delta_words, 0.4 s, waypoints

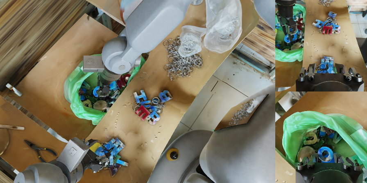R -144 955 338, -31 95 -2, -8 0 100, 41. L -106 835 113, 30 87 38, 80 0 -61, 53. Camera 949, 0 94 33, 100 0 0

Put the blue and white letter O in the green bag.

R left 2 down 9 away 1 tipaway 0 open 15 L right 0 tipaway 0 close 1
